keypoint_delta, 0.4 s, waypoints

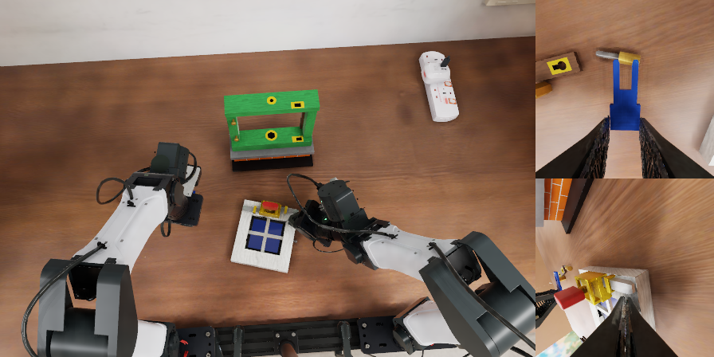R 56 875 235, -60 74 32, 67 67 -32, 0. L -195 852 243, -3 99 12, 98 5 -17, 29. Camera 909, 0 93 36, 100 1 0

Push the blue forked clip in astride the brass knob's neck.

R501507497503506495504505494 L517492512505500482527502514
